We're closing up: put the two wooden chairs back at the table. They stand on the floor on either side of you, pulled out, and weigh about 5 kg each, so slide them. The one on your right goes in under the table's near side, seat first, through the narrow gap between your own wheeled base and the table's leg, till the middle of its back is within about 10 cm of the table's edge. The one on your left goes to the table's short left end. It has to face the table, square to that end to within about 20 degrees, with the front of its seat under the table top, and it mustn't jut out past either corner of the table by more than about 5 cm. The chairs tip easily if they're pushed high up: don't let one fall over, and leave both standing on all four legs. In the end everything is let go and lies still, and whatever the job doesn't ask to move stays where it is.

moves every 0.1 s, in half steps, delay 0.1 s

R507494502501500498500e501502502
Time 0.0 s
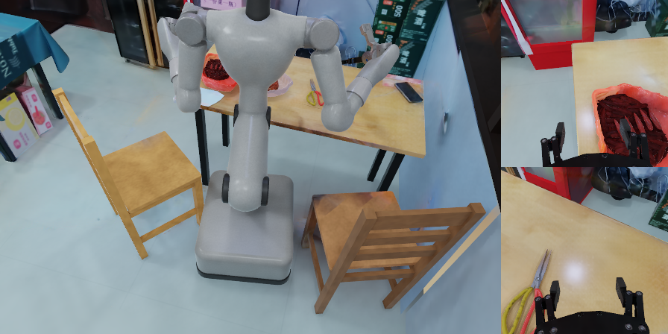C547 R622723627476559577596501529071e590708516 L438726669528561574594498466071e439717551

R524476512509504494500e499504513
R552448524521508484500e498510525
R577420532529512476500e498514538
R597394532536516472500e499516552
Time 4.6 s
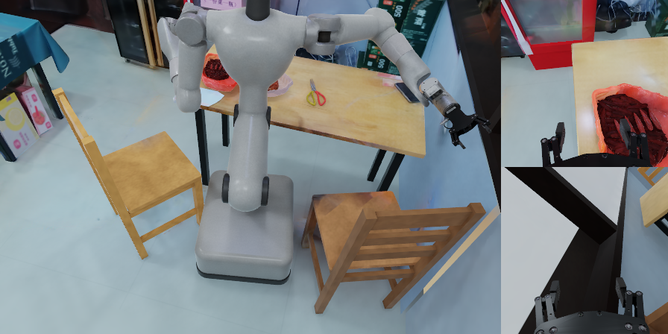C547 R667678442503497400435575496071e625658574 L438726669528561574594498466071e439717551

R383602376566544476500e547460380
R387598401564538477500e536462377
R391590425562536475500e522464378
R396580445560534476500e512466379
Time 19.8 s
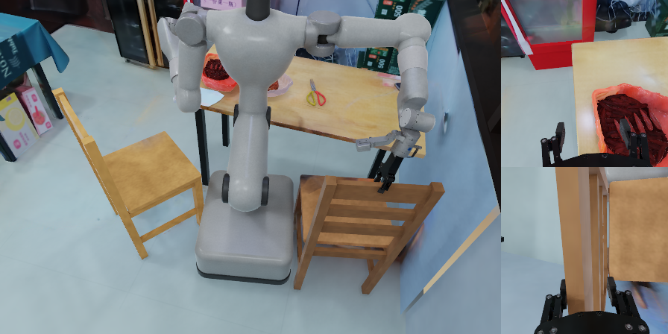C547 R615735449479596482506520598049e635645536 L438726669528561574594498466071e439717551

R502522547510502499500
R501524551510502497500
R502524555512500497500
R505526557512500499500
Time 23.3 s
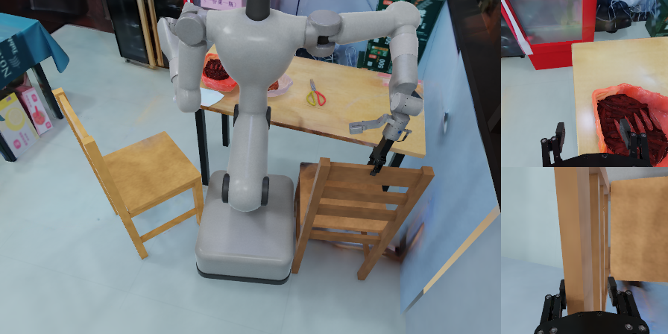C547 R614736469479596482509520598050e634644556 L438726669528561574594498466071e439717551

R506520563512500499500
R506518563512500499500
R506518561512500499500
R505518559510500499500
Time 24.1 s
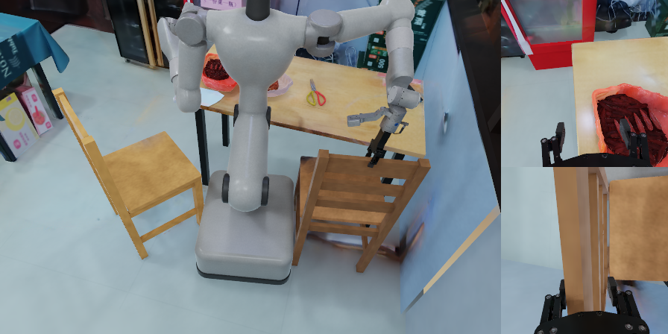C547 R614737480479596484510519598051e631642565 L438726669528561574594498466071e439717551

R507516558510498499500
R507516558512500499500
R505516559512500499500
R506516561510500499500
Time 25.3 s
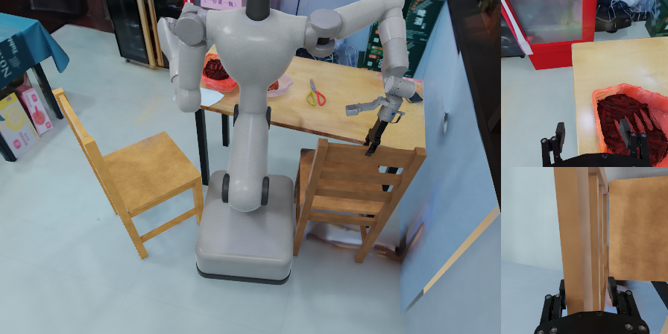C547 R616737493479597484510519598049e625638577 L438726669528561574594498466071e439717551

R500500500500500500500
R500500500
R500502492
hold
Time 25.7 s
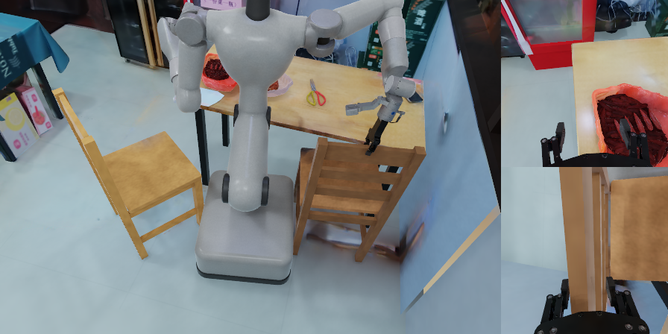C547 R616737494480597484510519598047e625638577 L438726669528561574594498466071e439717551

Re503500495
hold
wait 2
R502500508
R504500515
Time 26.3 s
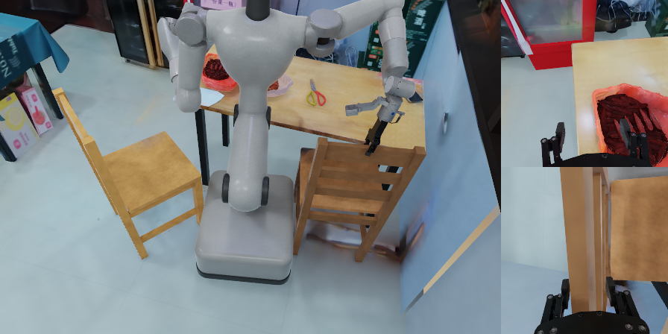C547 R615737494479596484510519598046e625638577 L438726669528561574594498466071e439717551

R503500520
R502502524
R506504530
R507506535506500500500
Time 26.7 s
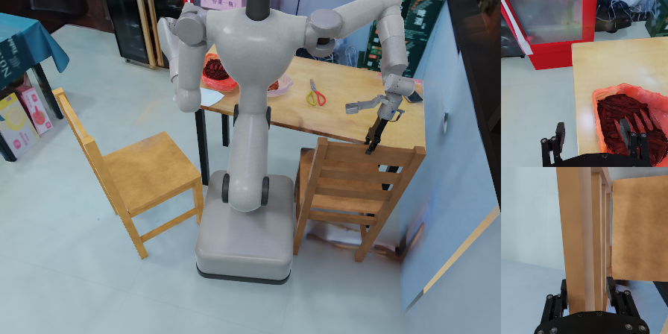C547 R616736495479596481510521597048e624637579 L438726669528561574594498466071e439717551

R508508539508500500500
R509508543508500498500
R510510547510500497500
R511512549510500499500
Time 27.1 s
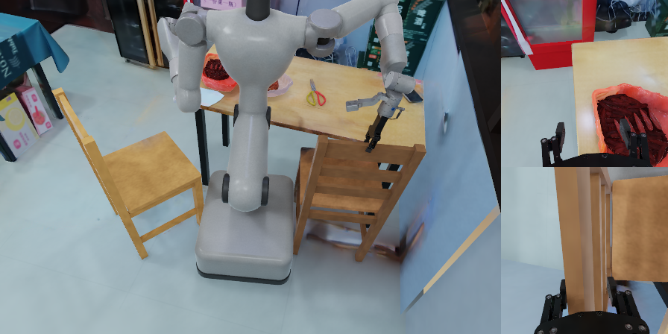C547 R616736497479596481511522597050e622637582 L438726669528561574594498466071e439717551

R511512551510500499500
R512514553512498497500
R512514555512498497500
R508514556512500499500
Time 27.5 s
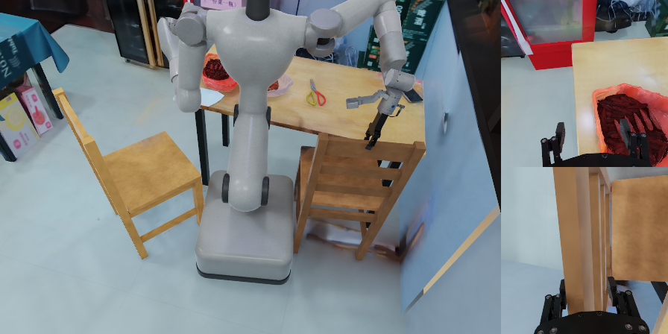C547 R617735501479596481511522597050e620636584 L438726669528561574594498466071e439717551

R508514556512500499500
R500500500500500500500
R500500500
R500502500
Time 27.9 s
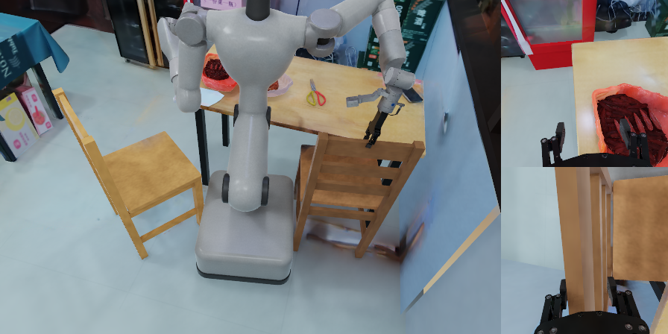C547 R617735502478596480511523597049e619635585 L438726669528561574594498466071e439717551

R502502506
R502502508
R502502508
R502508499516500498500
R502514493530498496500
R500520494536502495500
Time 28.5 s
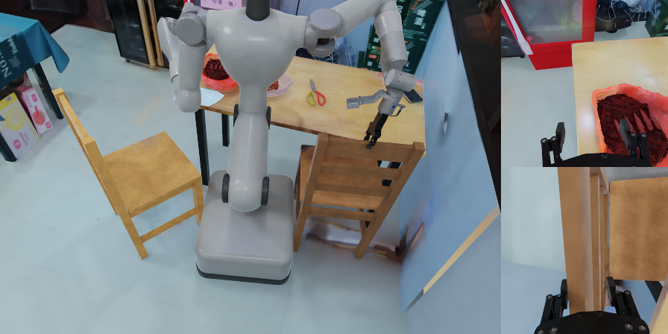C547 R617736501479597487509516598047e622636581 L438726669528561574594498466071e439717551

R499524496534504497500
R501520502534502497500
R503514510536502497500e531496415
R501508512520502497500e516484450
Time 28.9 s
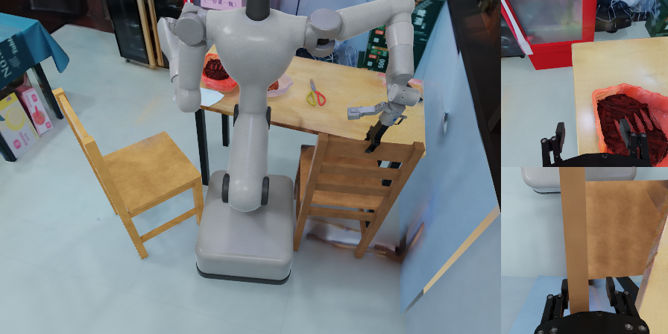C547 R618739501482598512510490599046e630637566 L438726669528561574594498466071e439717551

R501508520506502498500
R503506528
R503506534
R504506540506500500500
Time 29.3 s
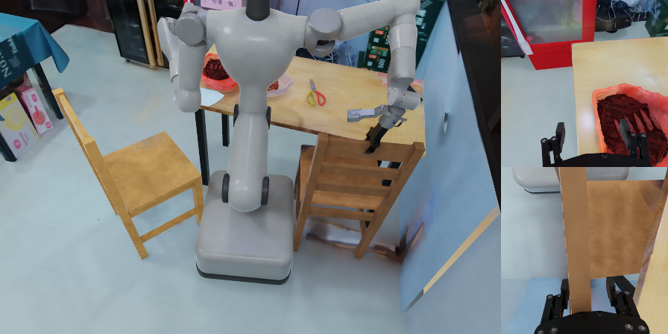C547 R618740502483597514510487599048e632634561 L438726669528561574594498466071e439717551

R504506547508500500500e495472503
R505508552510500499500e494468502
R505506559512500499500
R505506559512500499500
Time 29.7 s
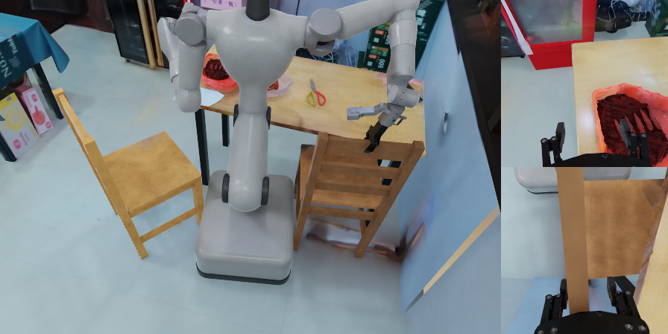C547 R618740504482598513511489599049e631631562 L438726669528561574594498466071e439717551

R507506556510500499500
R505506552510500499500
R505504550508500500500e491474504
R505504550508500500500e490470503
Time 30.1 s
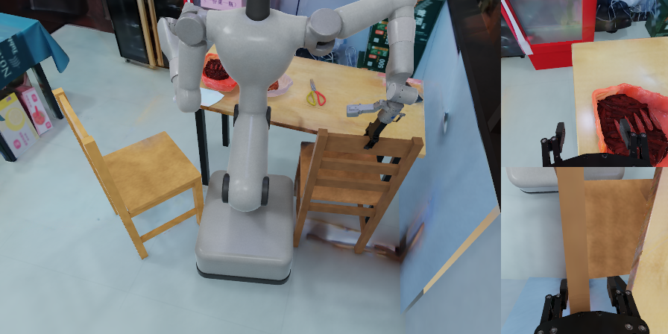C547 R619740509483598514511488599050e629629565 L438726669528561574594498466071e439717551

R505504552510500499500
R506504554510498499500
R505504552510498499500
R504504553510500499500
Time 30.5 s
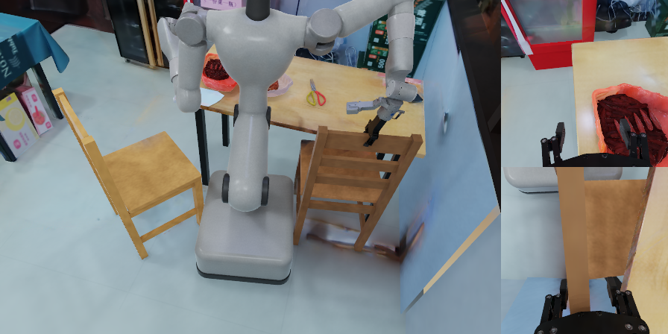C547 R619740513483598514510488599050e628625566 L438726669528561574594498466071e439717551

R503504551508500500500
R503504551508500500500
R505504552510500499500
R504504553510500499500
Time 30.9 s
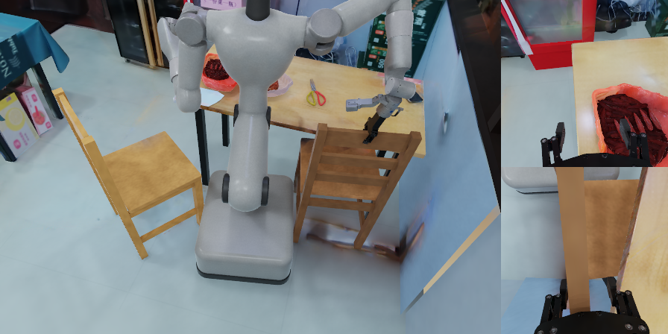C547 R620741517483598513511488599050e626623568 L438726669528561574594498466071e439717551

R504504555510500499500
R504502555510500499500
R504504555510500499500
R504504553508500500500
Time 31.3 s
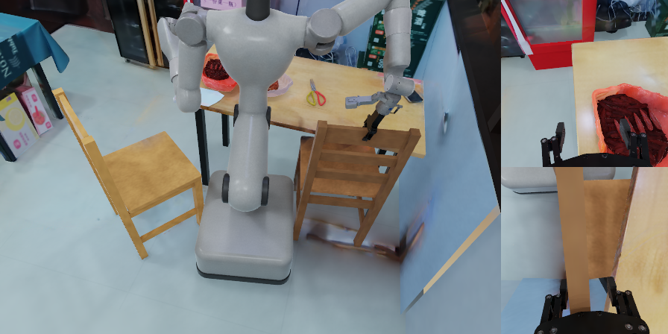C547 R620741521483598514511488599050e625622570 L438726669528561574594498466071e439717551

R504502553508498500500
R503502551510498499500
R503502549510500499500
R502502545508500500500
